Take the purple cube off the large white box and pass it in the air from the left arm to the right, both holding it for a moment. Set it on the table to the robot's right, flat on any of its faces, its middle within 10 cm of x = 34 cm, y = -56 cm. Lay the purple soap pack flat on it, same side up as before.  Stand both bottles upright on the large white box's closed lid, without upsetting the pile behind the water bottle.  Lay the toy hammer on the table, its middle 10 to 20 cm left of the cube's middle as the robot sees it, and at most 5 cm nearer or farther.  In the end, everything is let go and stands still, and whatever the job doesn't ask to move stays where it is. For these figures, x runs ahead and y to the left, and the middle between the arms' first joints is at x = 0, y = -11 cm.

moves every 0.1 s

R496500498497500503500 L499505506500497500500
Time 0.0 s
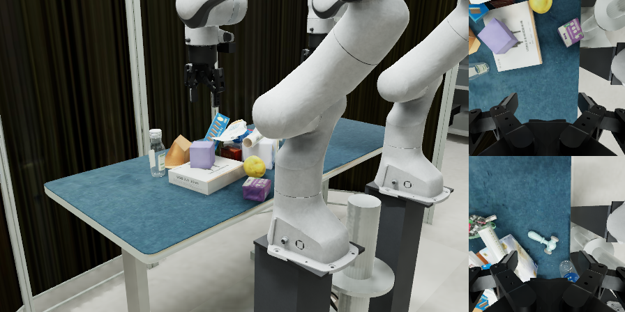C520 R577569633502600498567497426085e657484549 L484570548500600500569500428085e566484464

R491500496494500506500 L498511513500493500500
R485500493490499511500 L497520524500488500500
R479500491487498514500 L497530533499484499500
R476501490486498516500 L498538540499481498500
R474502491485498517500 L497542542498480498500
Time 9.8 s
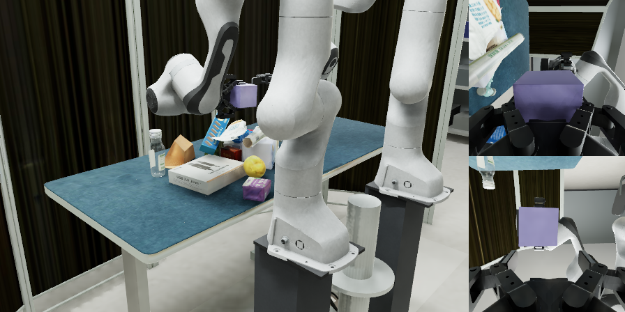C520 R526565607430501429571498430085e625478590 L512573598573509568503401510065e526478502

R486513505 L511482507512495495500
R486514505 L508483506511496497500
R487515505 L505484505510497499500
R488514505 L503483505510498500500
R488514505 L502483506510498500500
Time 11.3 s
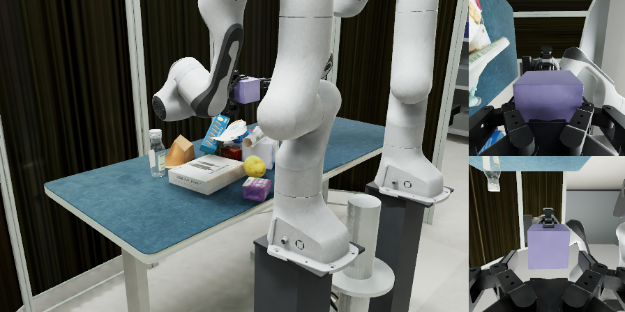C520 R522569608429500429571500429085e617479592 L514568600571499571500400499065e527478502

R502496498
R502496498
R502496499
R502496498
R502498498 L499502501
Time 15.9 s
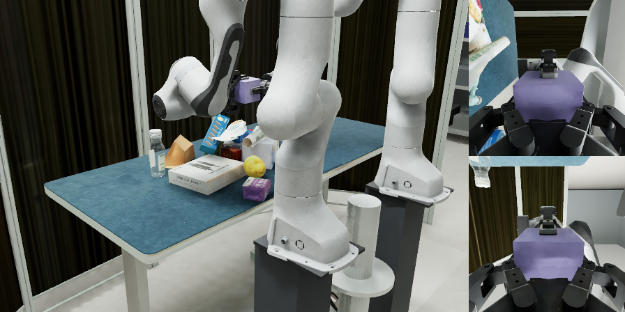C520 R511568596429500430570500429065e617479589 L514569600571500571500400500072e527478502

L499499498500500500519
L499499498500500500506
R507500508 L499499498
R513501515 L499499498
R523501523 L499499498
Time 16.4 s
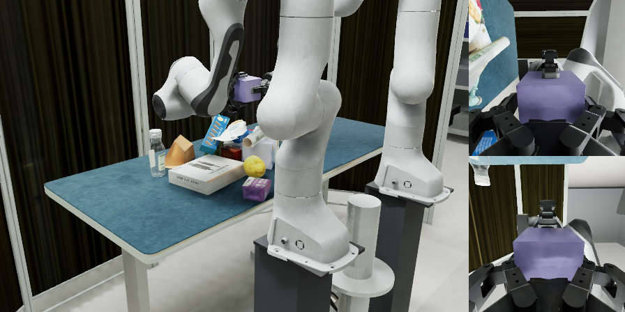C520 R511568597428499430570499428065e617479589 L514569600571500571500400500085e527478502

R531503529 L499499498
R538504533502499498500 L500499498
R540504536504499497500
R541506534507499493500 L505499498497500502500
R540507532511498490500 L509499497495500505500
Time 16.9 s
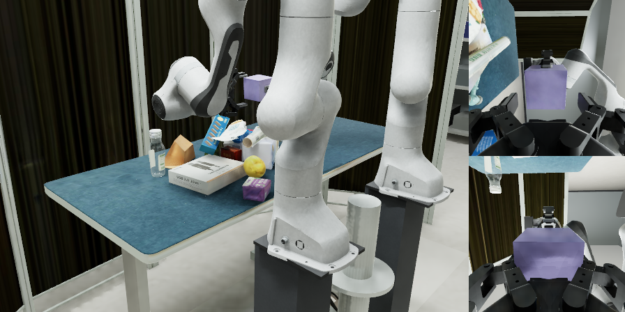C520 R524570609428503431569499428065e621479591 L514569599571501570500400501085e528478501

R540507529513498487500 L514499495491500509500
R539508529515498486500 L520498494488499513500
R539509529516499486500 L527497492486499516500
R540511529516499486500 L531496489485499517500
R540514529516499486500 L532497486484498517500
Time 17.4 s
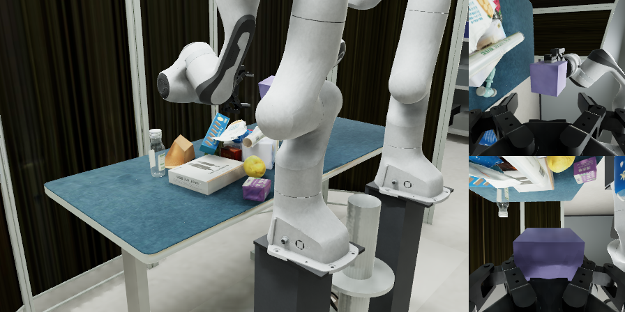C520 R537574619431525432570499429065e630477589 L519569599571520568514402515085e538476495

R541515528516499485500 L531498485485498517500
R542516528516499485500 L529500485485498517500
R542516529516500485500 L528502485485498517500
R542517529516500486500 L527504485485498517500
R542517529517500486500 L527504485485497518500
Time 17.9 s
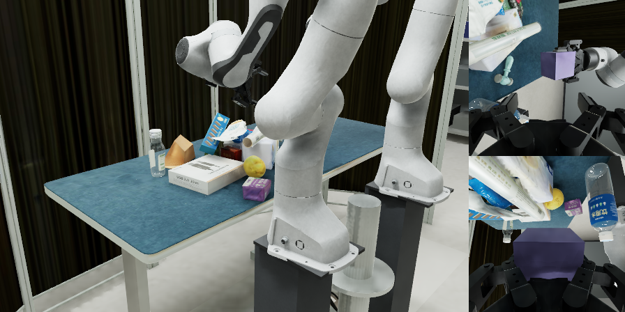C520 R551581629438548438570498429065e637477586 L527568597565545561531411532085e556477483

R542519528517500486500 L526505485486497518500
R541520528516500486500 L525505484486497518500
R540521527516500485500 L524505483486498518494
R540522527516499485500 L523505483486497518494
R539524527517499485500 L521505484486497518493
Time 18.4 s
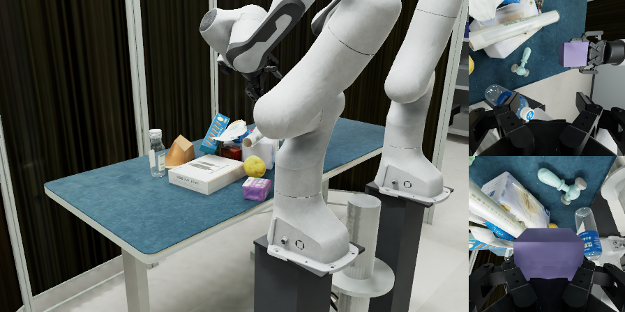C520 R564589638448567448570499429065e640477584 L536568594555567550547426547079e569482474

R538524527517499485500 L521506485486497518500
R537525527517499485500 L520506485487497518500
R537525527517499485500 L519506486487497518500
R536526528517499485500 L518505488487498518500
R536527528517499485500 L518504489487498518500
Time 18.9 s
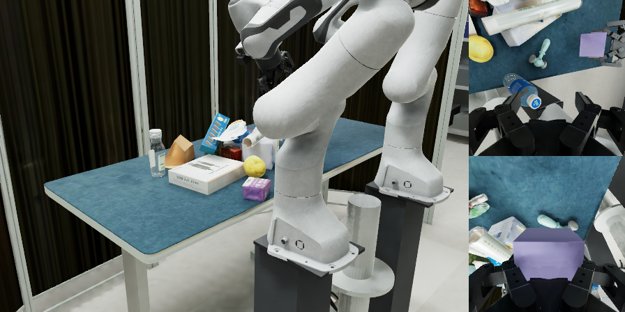C520 R576599647461583461570499429065e640477583 L544569590540584536560446559077e579488468

R535528529516499485500 L519504490487498517494
R535530529516499484500 L520505490487498517494
R535533530516499484500 L520506489487499516493
R534535531516498483500 L520508489487499516500
R534538532516498482500 L518510488486499516500
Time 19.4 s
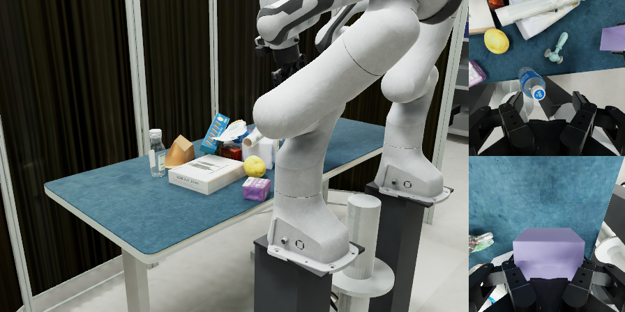C520 R587609656474594478569502428065e639477584 L552571588523595521568469567070e585492466

R534539532515498482500 L517512489486499516500
R533540533515498482500 L514515489486498516500
R532538532514498483500 L510516491487498515500
R525530526511498486500 L504514493490498512500
R521526523509498488500 L500514495492498509493
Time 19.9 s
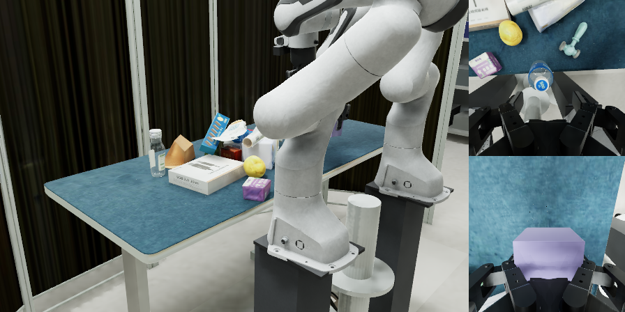C520 R597620664490599492569501428065e632477589 L558575585507600506571491569070e588494467

R518522522507497490500 L498514496494498507493
R517520522507497491500 L497515496494498506494
R516518520506497492500 L498514496495499505500
R513515518505498493500 L499512497496499504500
R511514517504498495500 L499511498497499502500
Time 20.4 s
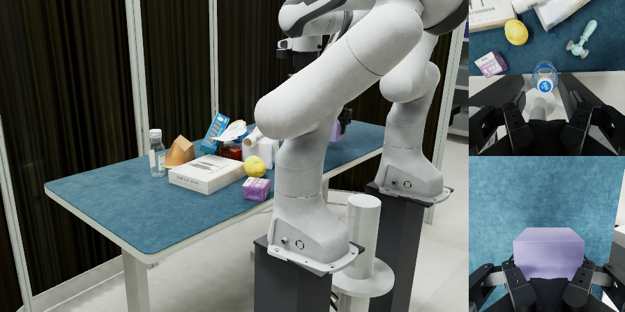C520 R601625667497600497569500428065e627478594 L558578584501600502572498570063e590495469

R510512517504498496500 L498510499498498502500
R510512517503498497500 L498510499
R510512517503497497500 L498511499
R509512517502497497500 L498512499
R507511517502496498500 L497512500
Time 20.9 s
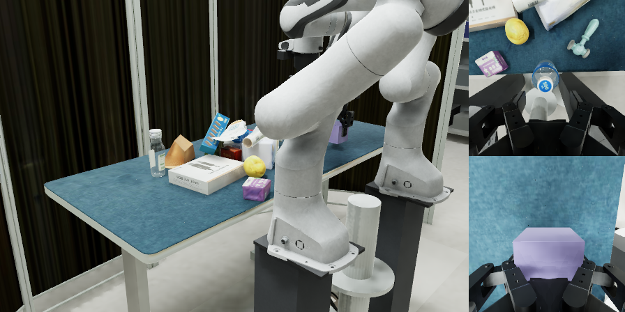C520 R604628668498600498568500427065e625479596 L558579584500600501571499570063e590495469

R505509516502496498500 L497512500
R503507516502496498500 L497511500
R501506515502497498500 L497510500
R500506515502497499500 L497510500
R500505515502497499500 L497510500
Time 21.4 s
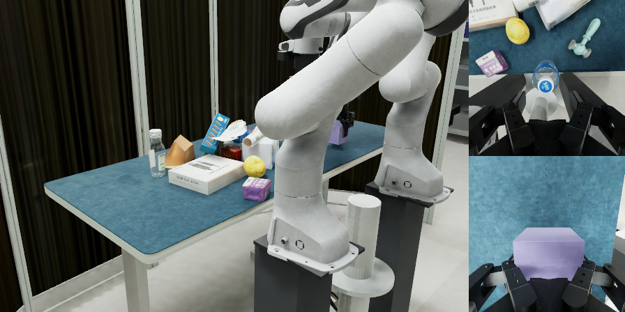C520 R604628670499600499569500428065e624480597 L558580584500600500571500570063e591495470

R501506513501497499500 L497509500
R502505509 L498507500
R501504505 L500504501
L502502501
L503500501
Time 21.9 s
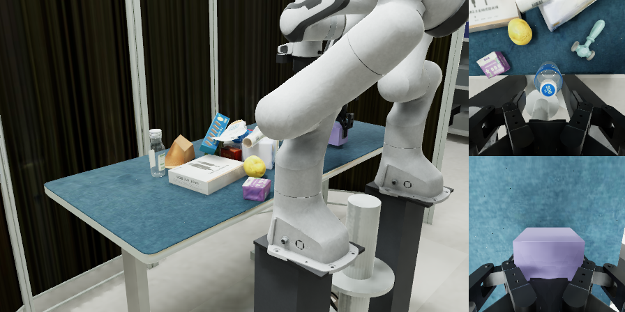C520 R605631673500600499571499429065e621481601 L557582584499600500570501571063e592495471

R499497498 L503500501
R499496498 L502500501
R499496498
R499496498
R499496498
R499496498
R499496498
R499496498
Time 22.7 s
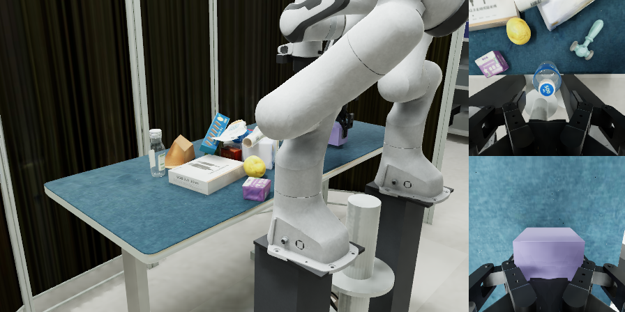C520 R605630673500600500571500429065e621481601 L557582584499600500570500571063e591495471

R500496498
R500497497
R501499496
R502500496
R502501496
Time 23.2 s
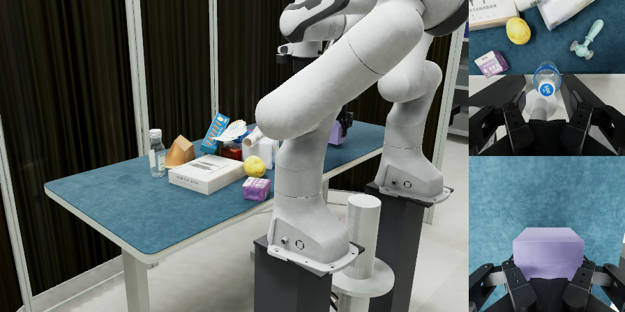C520 R604630673499600500571501429065e622481600 L557582584500600500570500571063e591495471

R502501497
R501500498
hold
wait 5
R500505500 L500507499
R500510500 L499514499
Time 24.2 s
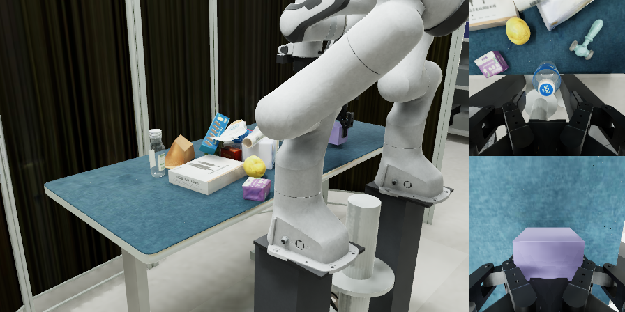C520 R605630672499600499571500429065e622481599 L558583584499600500570500571063e591495471

R500514500 L499523499
R500518501 L497531497
R500518503 L496530496
R500517504 L495526496
R501516505501500497500 L495517497
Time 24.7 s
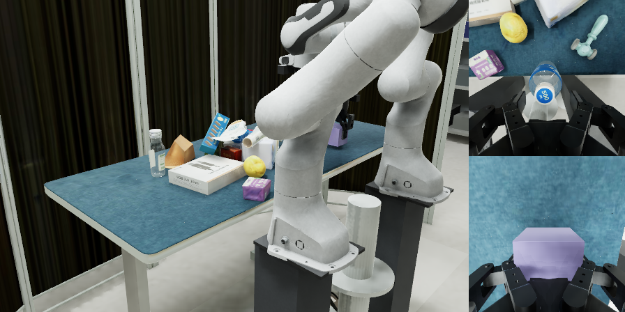C520 R604631671498600499571501429065e622481600 L558591584500600500570500571063e590494473

R502514506501500497500 L494510499
R502513506 L494506500499500500473
R501513507 L494505500500500500473
R501513506501500498520 L494505500500500500474
R501511505500500498520 L494504500500500500490
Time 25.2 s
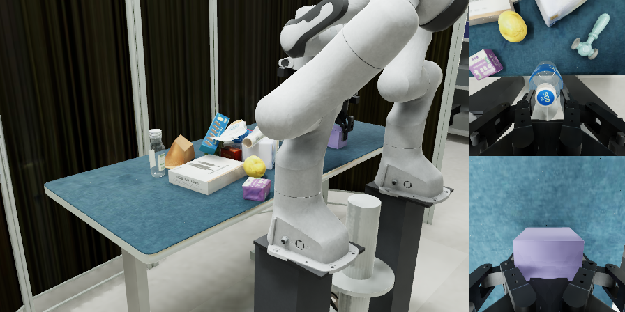C520 R605633671499600500571501429074e620482602 L558592584500600500570500571036e590493473

R501507505500500499517 L494503499499500500493
R500503505500500499505 L495501499499500500493
R499494504 L497498499500501500486
R499486502 L500496499500501500492
R499475500 L501494499500501500471
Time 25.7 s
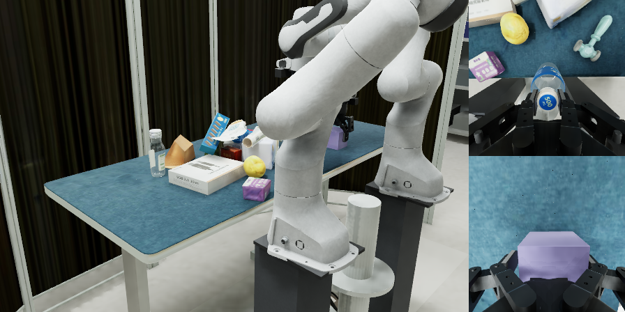C520 R605635674501600500571500429085e618483604 L557593584500600500570500571027e590493475

R500465497 L502492499500500500473
R500455494 L502483499500500500473
R498448491 L502475498500500500473
R494446485 L503461497
R491448480 L503450496
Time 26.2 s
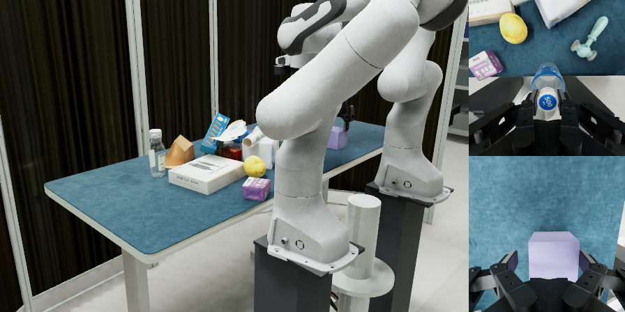C520 R605624676502600500571499430085e625479597 L557589585502600500570498571027e590493474

R486455472500495502500 L501441493
R483462466500490502500 L498438491500501504490
R479471460500486501500 L489441489500501504490
R477477455500483501500 L481446486500500505490
R476482453500481501494 L469459485499500505490
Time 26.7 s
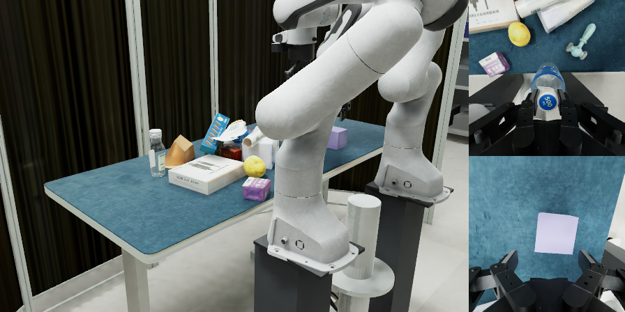C520 R597613669501600500580500440084e634477587 L554572585504600501570497571027e589493472

R477485453500480501494 L461470483499500504490
R479488453500480501491 L454479483499500504490
R480489454500480501500 L451485483498500503490
R481490455500479500492 L449490483498500503490
R481490455500479500500 L450493483498500503490
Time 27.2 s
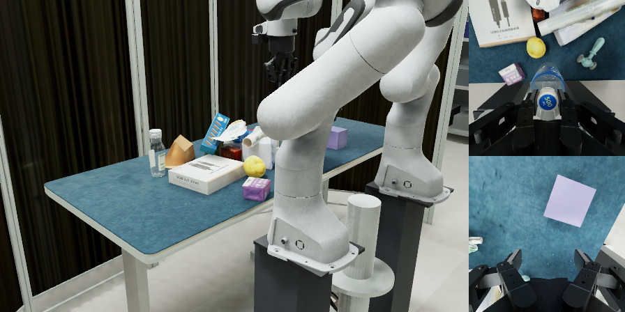C520 R587611658500600499592500460072e637476581 L538567583502600502570497571027e589492474

R481490456500479500493 L451495484498500502490
R481490456501479501500 L451496486
R482491456501479501493 L451497488
R483492456501479501500 L450498490
R483494457501479500493 L450500491
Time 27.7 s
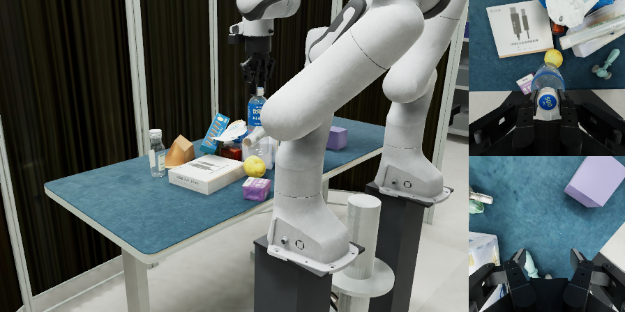C520 R577611647500600499599500483063e639476579 L520567579501600502570498571027e586490479

R484495457501479500500 L450500491
R484499458500479500493 L451501491
R485502459500479501500 L451501491
R486507461500479501492 L451500492
R485511463501480501500 L451500492
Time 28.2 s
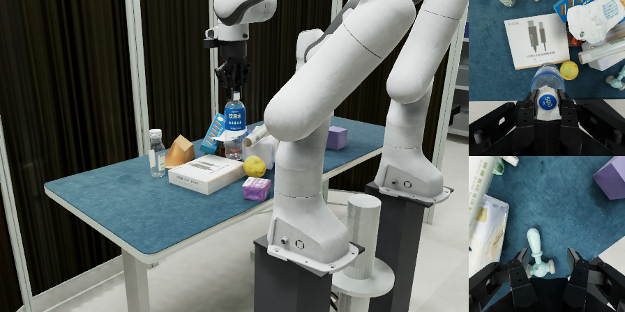C520 R568612636501600500600499509053e638476578 L502570576501600502570498571027e580485486

R487519467500482501500 L451500493
R489524471500484501500 L453501495
R494523479500488500500 L464499497
R497524484499493500500 L470501498
R499523487499497500500 L475502499
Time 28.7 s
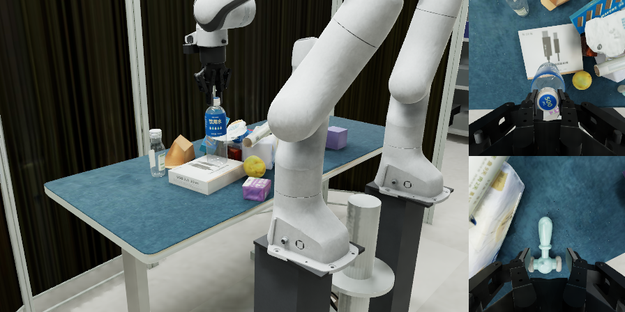C520 R564618629500600501597500524051e633476581 L489574574501600502570498572027e571481491

R500521488 L477503498
R500519488 L479502498
R501514488 L483499498
R501511489 L487499498
R502509490 L490499498
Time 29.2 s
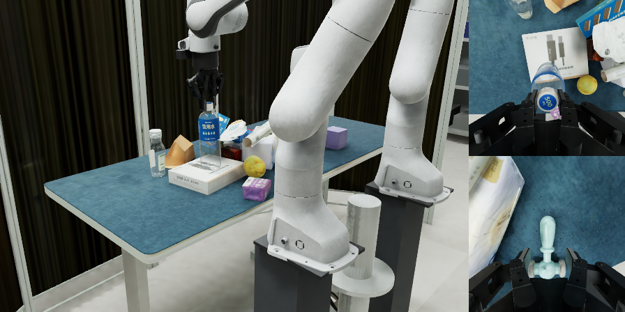C520 R563624628501600500597499525051e626477583 L484577574502600502570497572027e567480494

R501507490 L491500498498501502490
R501507490 L491502498498501502490
R501508490 L492503497498501502490
R502507490 L492503497498501502490
R502506491 L493501496498501502490
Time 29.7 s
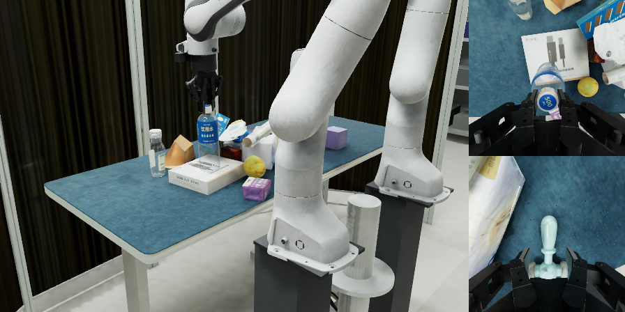C520 R563626628500600500597500525051e624477584 L483579574502600502570497571027e564479494

R503504491 L494499495498501502490
R502502491 L495497495498501503490
R502501491 L495496495498501503490
R502501492 L495496495498501503490
R502501492 L495496495497501503490
